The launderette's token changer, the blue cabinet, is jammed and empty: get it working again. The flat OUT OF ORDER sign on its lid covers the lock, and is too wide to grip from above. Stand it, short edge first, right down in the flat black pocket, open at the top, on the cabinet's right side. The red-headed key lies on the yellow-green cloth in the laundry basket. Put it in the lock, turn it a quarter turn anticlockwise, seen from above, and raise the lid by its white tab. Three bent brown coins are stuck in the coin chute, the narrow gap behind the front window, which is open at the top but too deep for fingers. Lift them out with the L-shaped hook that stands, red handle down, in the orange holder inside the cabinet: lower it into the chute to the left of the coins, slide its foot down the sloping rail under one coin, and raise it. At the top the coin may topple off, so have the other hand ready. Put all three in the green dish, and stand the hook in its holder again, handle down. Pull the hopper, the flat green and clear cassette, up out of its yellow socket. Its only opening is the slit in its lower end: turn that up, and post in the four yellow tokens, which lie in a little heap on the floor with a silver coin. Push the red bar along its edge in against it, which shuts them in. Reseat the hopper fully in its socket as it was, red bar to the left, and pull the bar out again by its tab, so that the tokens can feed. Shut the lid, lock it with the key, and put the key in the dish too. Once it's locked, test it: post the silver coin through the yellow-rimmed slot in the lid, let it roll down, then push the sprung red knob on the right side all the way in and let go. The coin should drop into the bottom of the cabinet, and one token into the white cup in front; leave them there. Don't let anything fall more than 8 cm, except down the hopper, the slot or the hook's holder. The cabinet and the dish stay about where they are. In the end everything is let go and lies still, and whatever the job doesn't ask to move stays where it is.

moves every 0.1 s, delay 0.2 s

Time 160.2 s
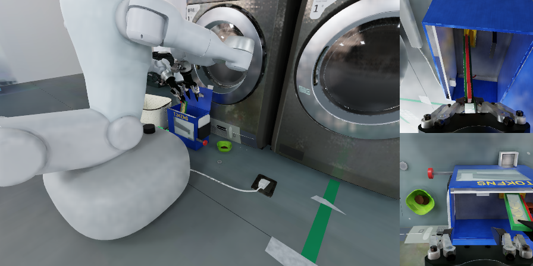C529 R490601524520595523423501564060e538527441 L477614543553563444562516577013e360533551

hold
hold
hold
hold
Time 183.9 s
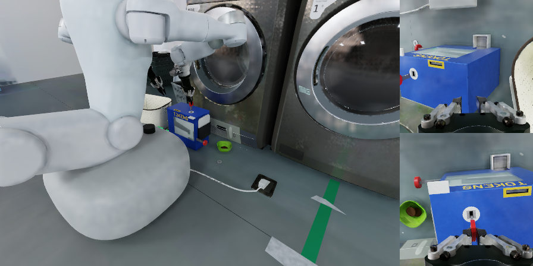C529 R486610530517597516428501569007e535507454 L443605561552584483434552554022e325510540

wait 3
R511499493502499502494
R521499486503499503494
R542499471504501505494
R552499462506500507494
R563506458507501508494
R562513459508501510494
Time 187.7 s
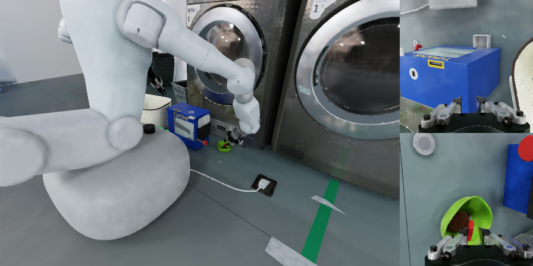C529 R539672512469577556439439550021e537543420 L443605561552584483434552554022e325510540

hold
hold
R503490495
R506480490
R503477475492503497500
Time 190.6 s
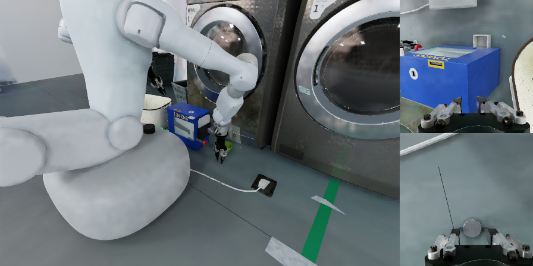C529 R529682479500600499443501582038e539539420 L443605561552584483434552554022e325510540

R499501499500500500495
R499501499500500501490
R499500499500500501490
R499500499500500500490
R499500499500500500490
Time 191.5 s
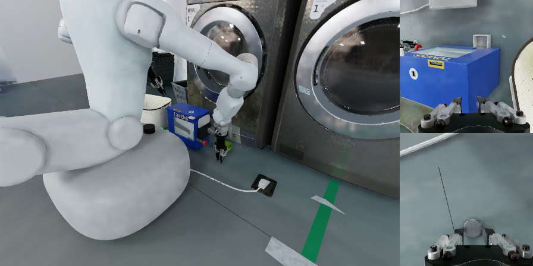C529 R528682479500600499443501582029e540538419 L443605561552584483434552554022e325510540

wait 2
R500487500
R500474500
R498453506501505505500
R494439510501511509500
R494441517502517513500 L508497491
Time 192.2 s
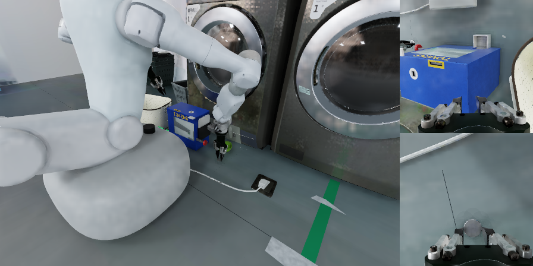C529 R527673478497600498446500584029e542534416 L443605561552584483434552554022e325511540

R489451520502520517500 L517494483
R491456519502522518500 L535488466
R493455521502522518500e502495480 L545485456
R495456520502522518500 L551483448
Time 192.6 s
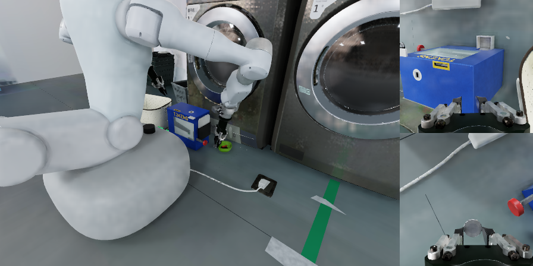C529 R521651485473596503472489595029e546527408 L448604556551584484433551553022e328513541

R493456521502523518500 L550485449
R493457519501523517500 L549489449499501498500e535520515
R491457519501522518500 L548494448498501497500e539523514
R484458522502522518500 L542498453498501498500
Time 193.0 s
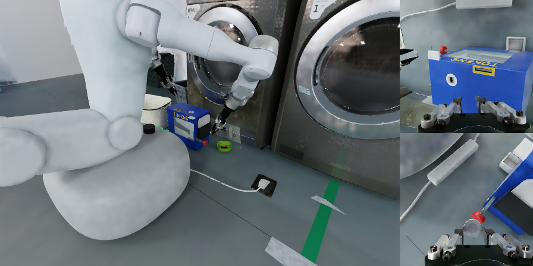C529 R516633493451586517509486599029e546525401 L469598537553583483434553553022e339521546

R480459525502522518500 L537500458497501498500
R468461531502520517500 L525500471
R461464537501520517500 L515501483
R457468536501516515500e494516497 L506501493
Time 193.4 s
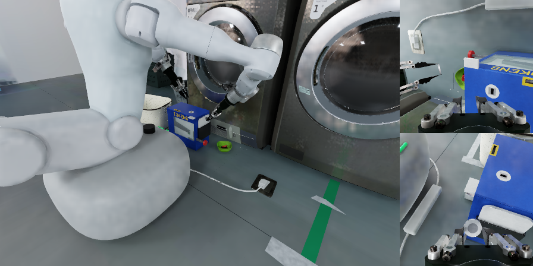C529 R507617504439570536543491590029e546525395 L485597520555581480436556553022e351528550

R461474533502513512500e494518499 L503500497
R471479526502509509500
R481486516501505505500
R492493509501502502500
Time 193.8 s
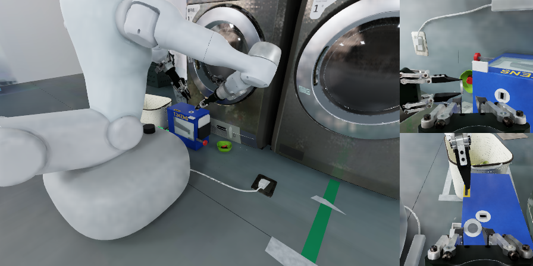C529 R492606516436558550561500579029e544529393 L486598519555581480436556553022e354530551

R496496503
R499498502
hold
hold
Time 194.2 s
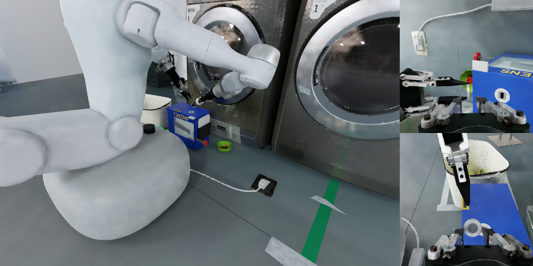C529 R490605518436557551563501578029e544530394 L486598519555581480436556552022e356531551

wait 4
L506509498
L512518497501500501500
L512521495
L511519497
L506512499
L501505500
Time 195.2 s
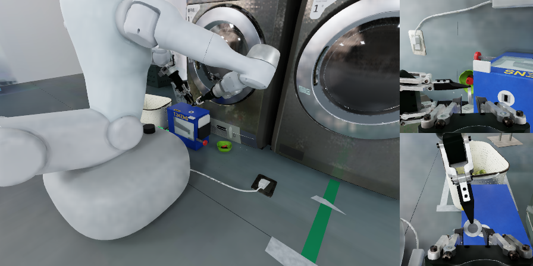C529 R490605518436557551563501578029e544530394 L491604517554582481436555553022e360534551

hold
hold
L500501500501500500478
L500501500501500500478
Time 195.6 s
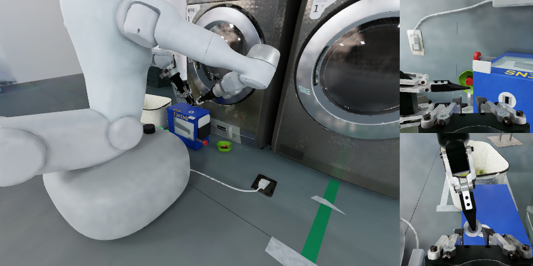C529 R490605518436557551563501578029e544530394 L492605517554582481435555553022e361535550

L499500499500500501487
hold
hold
hold
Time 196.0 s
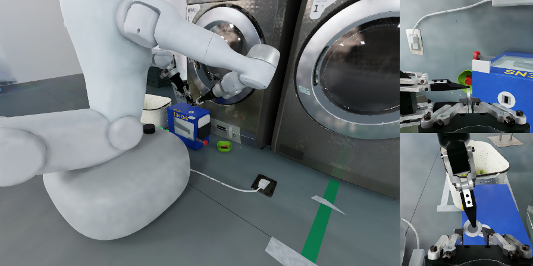C529 R490605518435557551563501578029e544530394 L492606518554582481435554553004e361535550

hold
hold
hold
hold
R501500500500500500514
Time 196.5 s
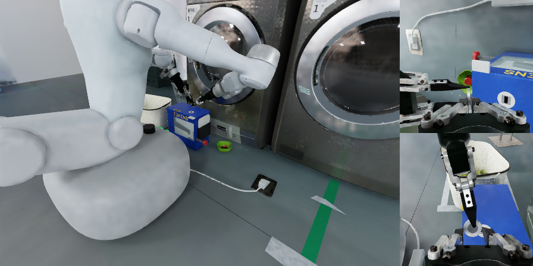C529 R490605518435557551563501578029e544530394 L492606518554582482435554553004e362535550

R501500500500500500511
R501500500500500500508
hold
hold
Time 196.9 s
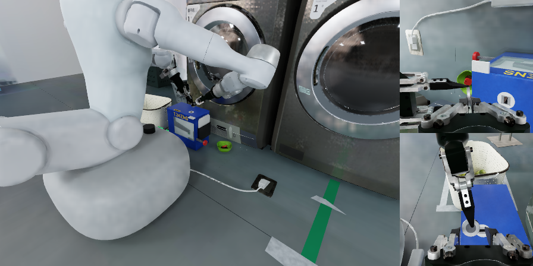C529 R490605518436557551563501578039e544530394 L491606517553583481435554553004e362535550

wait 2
R506494493
R513488488
R526490478
R533496470
R539517463 L497500502503505499497
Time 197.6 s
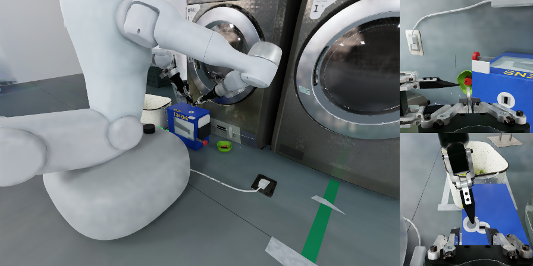C529 R495601514435556551562501579040e544528390 L491606517553583481435554553004e361535550

R541532461 L493501505505510498497
R536547462 L485502512509519498497
R532553467 L479503517513527497497
R519561478e492526506 L477503521515530496497
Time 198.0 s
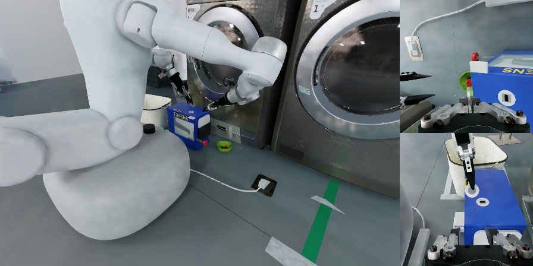C529 R510611500435556552562500578040e543527383 L489605518552582478447552567004e359532551

R509567489e490535516 L475504520514530497497
R499566500 L475503520514530497497e498452515
R498566504 L475503521515530497497
R495561503 L474504521515530497497
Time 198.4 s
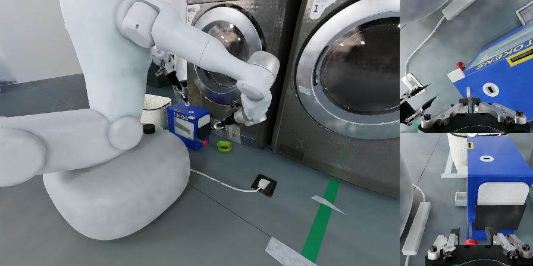C529 R516636494436557552562500578040e539537388 L480606524547584473489536592004e356523553

R495555502 L474504519515530497497
R497537502 L476506519515529497497e502469505
R498525501 L477510517514530497497e504471505
R499512500e493511504 L481519514512525498497
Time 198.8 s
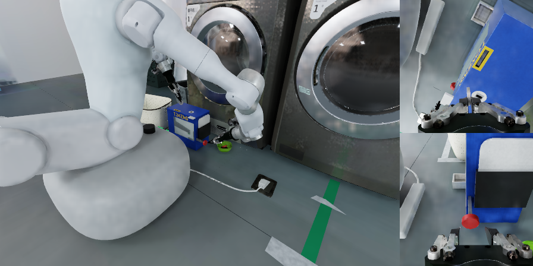C529 R514657494435556551563501578040e534549397 L470607531539588472534514593004e356510556

R498505499e495507498 L487526509509520498497
L492521504506513499497
R500499502 L495515504504508500497
L498507502502504500497
